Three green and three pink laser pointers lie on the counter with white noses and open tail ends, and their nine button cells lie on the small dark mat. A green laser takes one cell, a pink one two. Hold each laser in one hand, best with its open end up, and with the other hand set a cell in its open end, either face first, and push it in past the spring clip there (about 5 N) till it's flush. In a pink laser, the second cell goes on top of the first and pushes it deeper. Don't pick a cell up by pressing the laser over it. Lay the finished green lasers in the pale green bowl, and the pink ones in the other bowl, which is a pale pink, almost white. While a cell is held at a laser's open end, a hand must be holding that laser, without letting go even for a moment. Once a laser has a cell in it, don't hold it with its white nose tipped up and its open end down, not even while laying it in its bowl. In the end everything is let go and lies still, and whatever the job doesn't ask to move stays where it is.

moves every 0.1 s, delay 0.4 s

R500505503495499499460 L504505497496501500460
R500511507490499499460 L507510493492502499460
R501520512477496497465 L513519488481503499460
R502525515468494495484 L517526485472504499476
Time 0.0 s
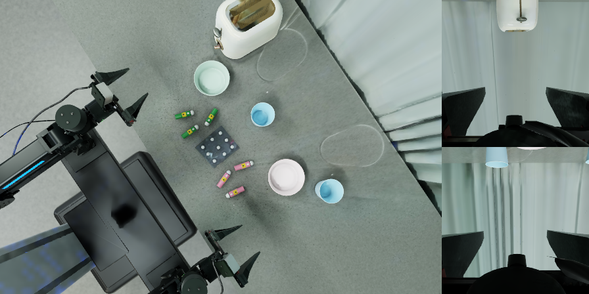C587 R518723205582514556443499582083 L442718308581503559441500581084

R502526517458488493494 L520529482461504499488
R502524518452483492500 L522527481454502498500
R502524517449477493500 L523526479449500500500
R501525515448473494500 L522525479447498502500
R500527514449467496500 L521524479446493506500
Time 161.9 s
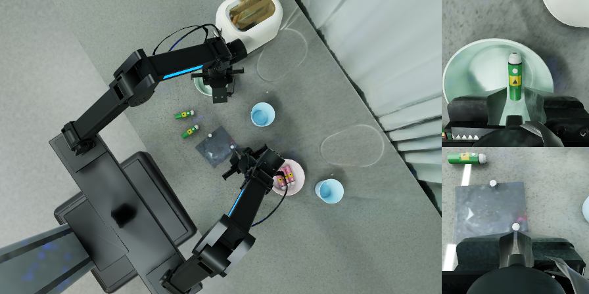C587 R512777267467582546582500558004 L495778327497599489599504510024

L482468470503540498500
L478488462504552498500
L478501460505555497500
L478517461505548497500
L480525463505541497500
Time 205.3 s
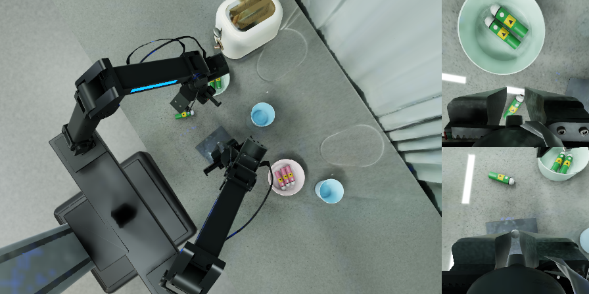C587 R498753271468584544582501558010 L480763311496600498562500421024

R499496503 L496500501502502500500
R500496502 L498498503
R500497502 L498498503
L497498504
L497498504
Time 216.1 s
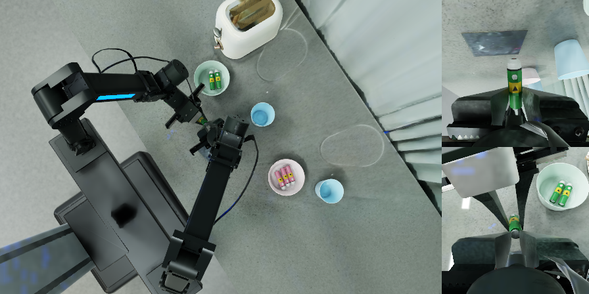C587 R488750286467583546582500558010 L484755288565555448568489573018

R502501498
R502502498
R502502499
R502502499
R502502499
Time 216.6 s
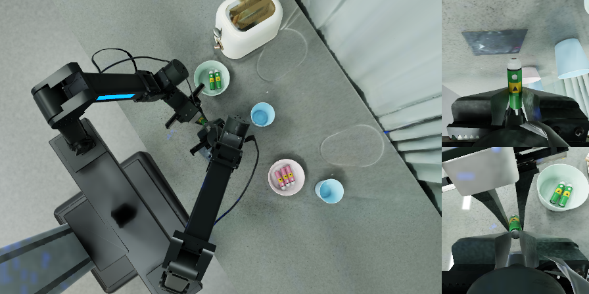C587 R488750286467582546581500558010 L484755288565555447568489573018

R502502499
R501501499
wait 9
R500500501
R498500502
R497499503
R495498505
R496498504
R496498503
R497499501
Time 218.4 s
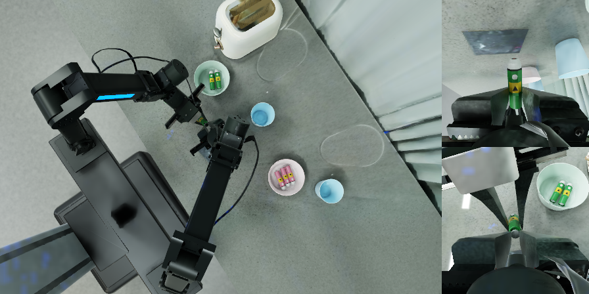C587 R489750286468583546582500558010 L484755288565555447568490573018

R498499500
hold
hold
R498499501
R498499501
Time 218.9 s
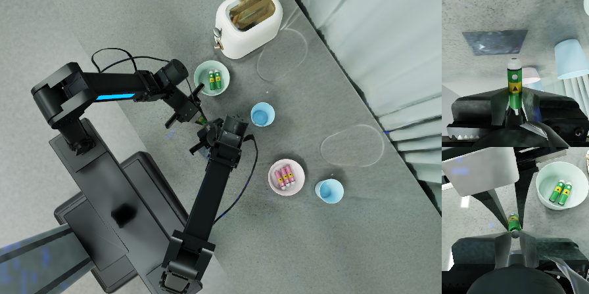C587 R489750286468583545582500557010 L484755288565555448568490573018

R498499501
hold
R499498500
R499496498
R499495498
R499494497
R499497498
R499500499 L500502501
R499502500 L500502502
R499504499 L500502502
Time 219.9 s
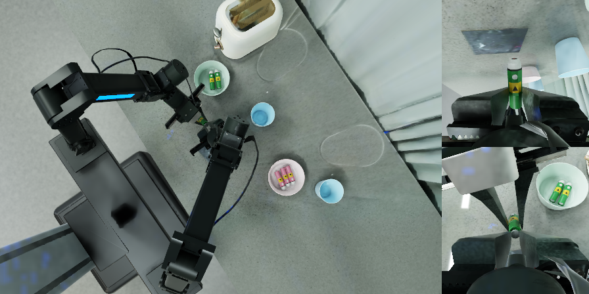C587 R489749286468583546582500557010 L484755287565554447568489572018

R498503500 L500502501
R497502501
R497501501
R496500502
R495499503
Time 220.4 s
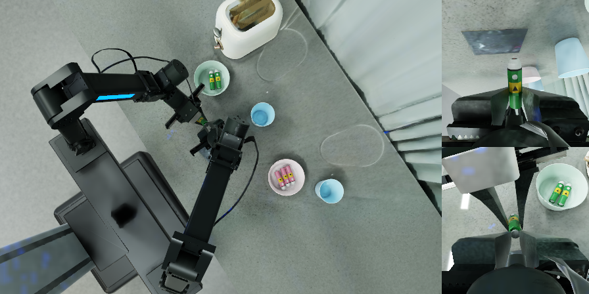C587 R489750286468582547582499558010 L484755288565555448568489573018

R495499503
R495499502 L500498499
R495499502 L500498499
R495499502 L500498498
R495499502 L500498498
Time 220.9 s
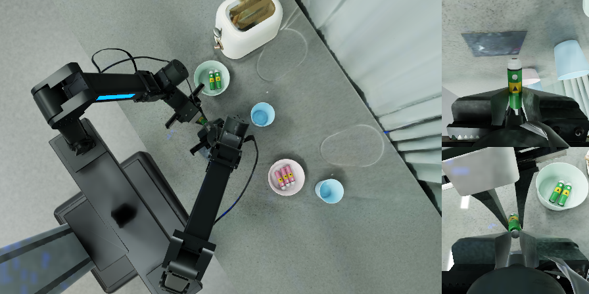C587 R489750286468583546582500557010 L484755288565556448568489573018

R495499502 L501498498
R495499502 L501498498
R495499502 L501498498
R495499502 L501498498
R498495499 L501498498
R500492496 L501498499
R500493497
R499495499
R498496501 L499503503
R498496501 L499503502
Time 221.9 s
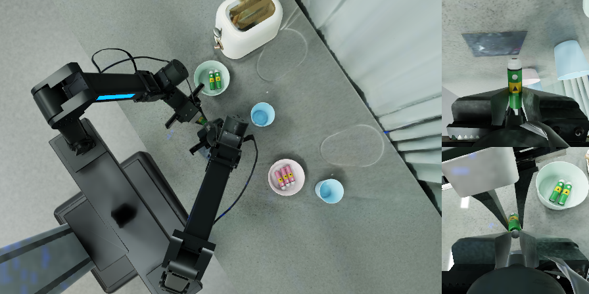C587 R489750286468583545582500557010 L484755287565555447568489572018

R497497501 L499503502
R497498502 L499503503
R497499503 L499502502
R496500503 L499502502
R496500504 L500502502
R495501504
R495500503
R496499503
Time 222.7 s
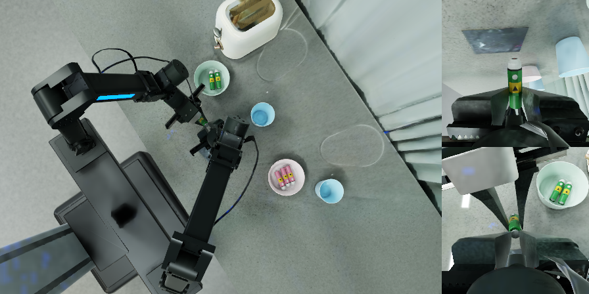C587 R489750286468583545582500557010 L484755287565555447568489572018

R496499502
R496499502
R495498502 L500498498
R496498502 L500498499
R496498502 L500499498
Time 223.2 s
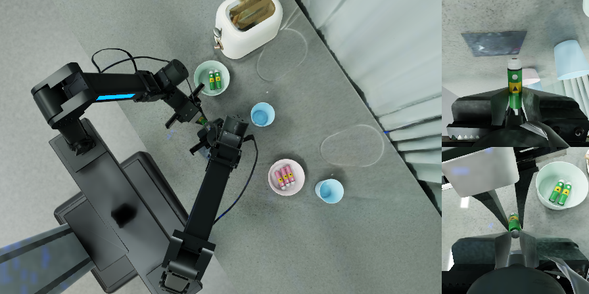C587 R489750286469583546582500557010 L484755288565556448568489573018

R496498501 L500498498
R498498500501500501514 L500498498
R500498499501500501506 L500499498
R499498499 L500499498
R497499498
R498499498
R498499499
R499497498
R500494496
R501493496503499503500
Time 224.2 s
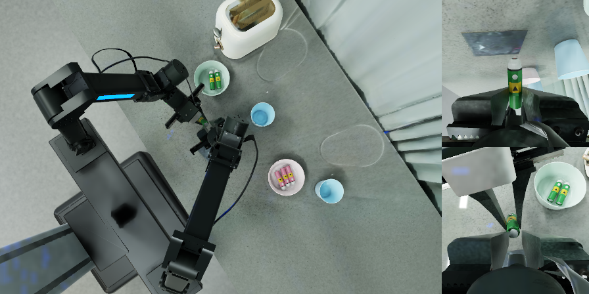C587 R489750286469583546582499557016 L484755288565555448568489573018

R502493496506499505500 L500501502
R502494498507499505500 L499503504
R502495499505500503500 L499504505502498502490
R504495500504500501500 L499504505502498502490
R504495500 L499504504502498502490
R503495500 L499504504502499502490
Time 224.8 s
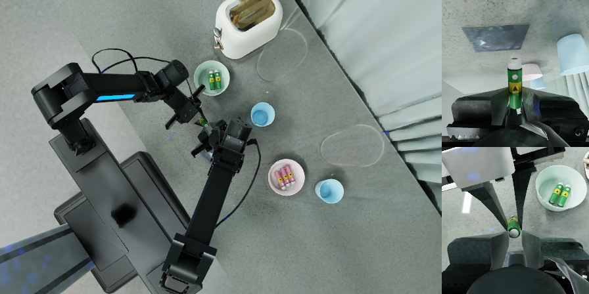C587 R489749285464579550582501557016 L484754286565553445569489572018

R504496501 L499504503502499502490
R505496501 L499504502
R504497501 L498504501
R503497501 L498503500
R502498501 L498502500
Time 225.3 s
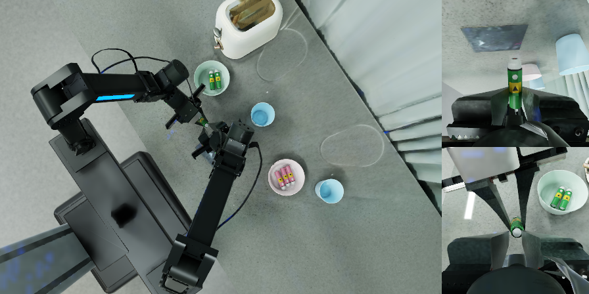C587 R489749285462577551582501558016 L484754287565554446569488572018

R502499501 L498502499
R502499501 L499502500
hold
hold
hold
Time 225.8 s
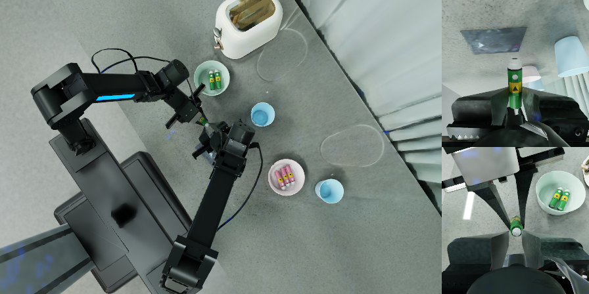C587 R489748285463577552582501558016 L484755287565555447568488572018

hold
R500500500499500499492
R500500500499500500492
hold
R498501499
R497504500
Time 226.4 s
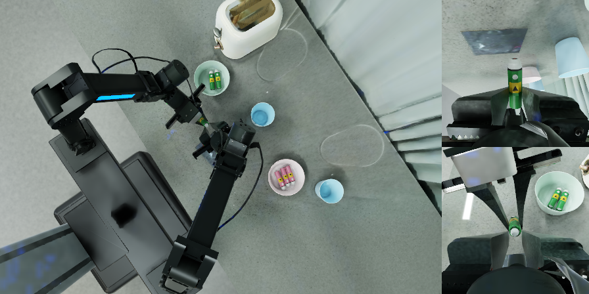C587 R490747285463577552582500557011 L484755287565555447568489572018

R497505501
R497506502
R498506502
R498506502
R497505502
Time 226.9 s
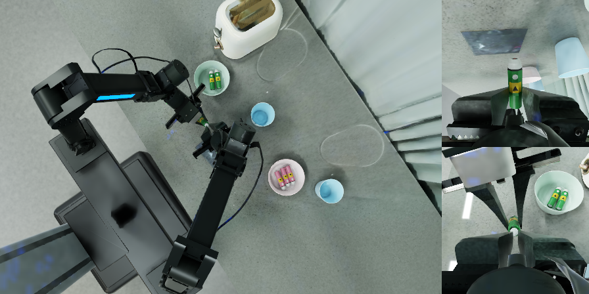C587 R490748285463577552582500557006 L484755287565555447568489572018

R495511505
R492516507
R489520508 L501497497
R489522508 L502494495498502497490
R491517505 L504490492497503496490
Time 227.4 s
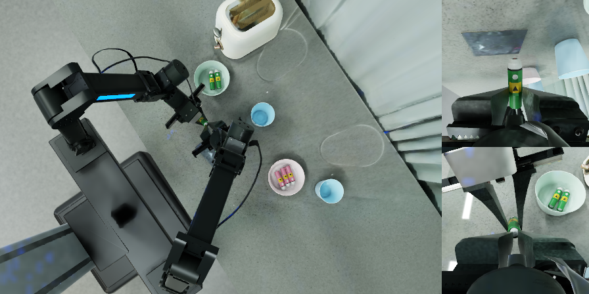C587 R489750287463577552582500558006 L484756288565556449568489573018

R492512501 L506486489495505494490
R493508499 L507483487494506493490
R493508499 L508483487494506492490
R494508499 L508483487494506492490
R494508500 L508483487494506492490
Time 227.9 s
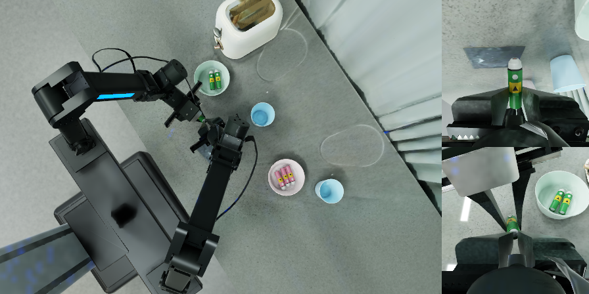C587 R487755290463576553582500557005 L482759291563562454565490575018

R494508499 L508483487494506492490
R494508499 L508483487494506492490
R501493491 L508483487494506492490
R508477484 L508483487494506492490
R510473481 L507485490495505493490
R509477485 L502495498
R513487477499500499500 L497506505502497503490
R517491467498500498500 L497508506503497504490
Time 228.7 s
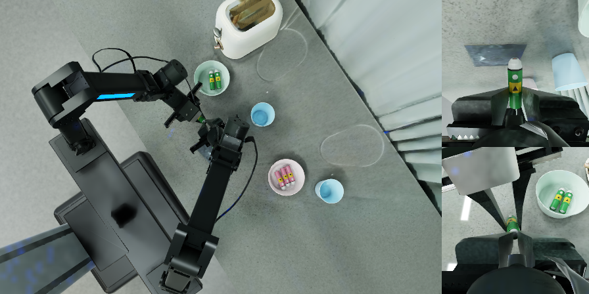C587 R488751287464577552582500557005 L483756288564557448568490573018

R519498452496499498500 L497508506503497504490
R520503441494499497500 L498506504501498503490
R516509446495499498500 L499503503
R513513456497499498500 L499502501
R509514472
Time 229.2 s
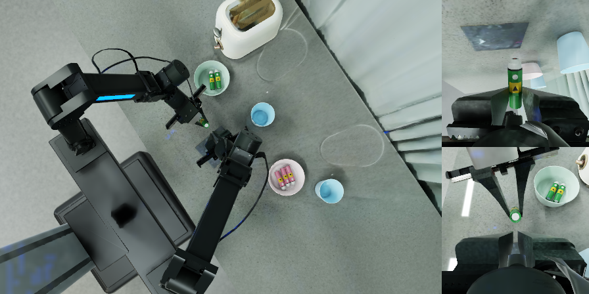C587 R495744274466579551582499557005 L484754287565554446569489571018

R507512483
R503506494
R501502498
hold
hold
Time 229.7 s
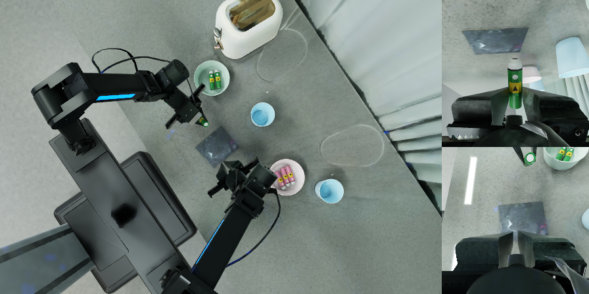C587 R502749256467582546582501557005 L484755287564555447569489572018

hold
L499500509502500502490
L498500517504500505490
L498501533512504510490
L498502543519509514490
L497503550526516518490
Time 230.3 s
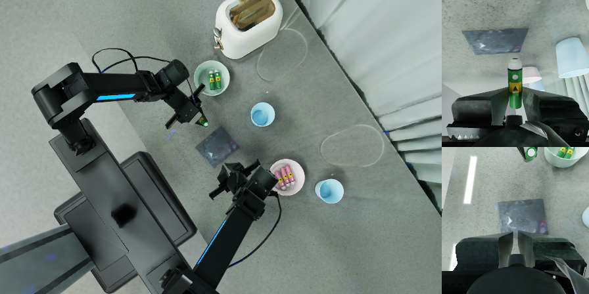C587 R502750255467582546582500557005 L484755288564556447568490572018

L497505549530522521490
L497506545528525522490
L497507540526526523490
L496511531521525522490
L495514526519524522490
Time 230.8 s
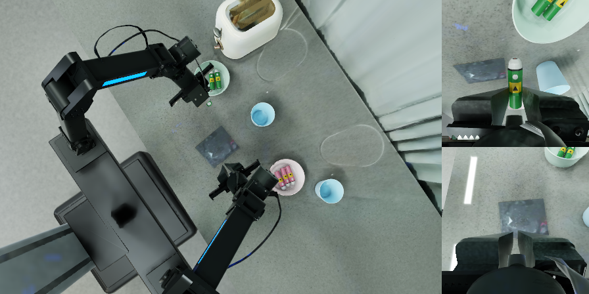C587 R502750254467582546582500557005 L487754310543582462581484557018

L493523515512518518490
L491530508508512513490
L492535501504506507490
L495537498502503503490
L498533496
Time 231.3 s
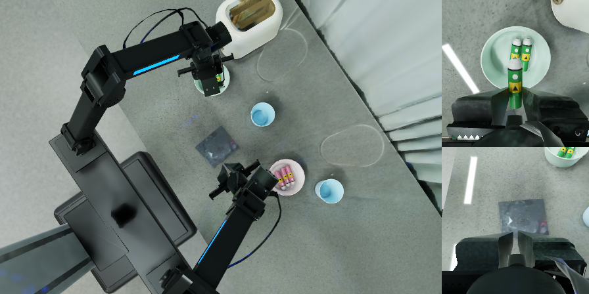C587 R502750254467582546582500557005 L488759327505599486598498520018

L499528495
L501519496
L500515496
L499508497
L498504497
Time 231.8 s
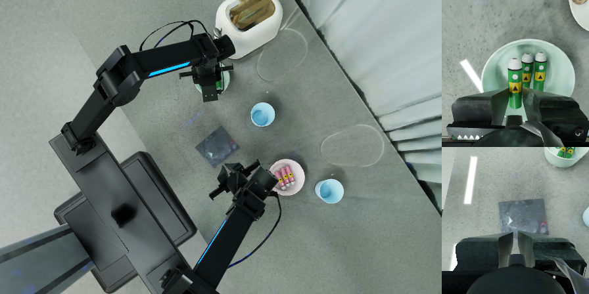C587 R502750254467582546582500557005 L486774327498599490599503516018

L499502497
L499502497
L499502497
L499502497
L499501498
